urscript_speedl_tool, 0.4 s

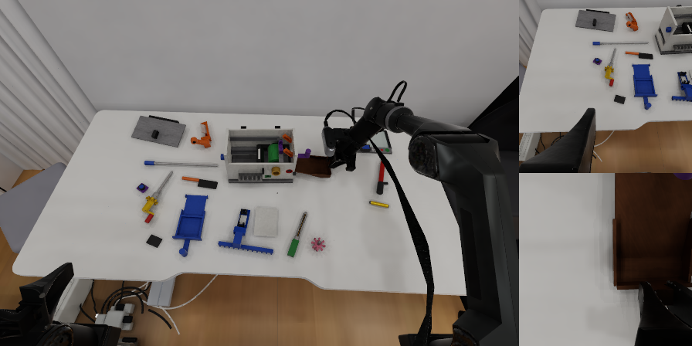R 228 651 463, -32 95 -1, -2 0 100, 16. L -305 344 72, 3 65 76, 100 2 -5, 100. Camera 684, 0 84 54, 100 0 0

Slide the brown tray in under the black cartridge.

speedl(in_tool([0.004, 0.000, 0.003, 0.00, 0.00, 0.00]), a=5) # right
rq_move(255) # right
speedl(in_tool([0.000, 0.000, 0.000, 0.00, 0.00, 0.00]), a=5) # left
rq_move(0) # left
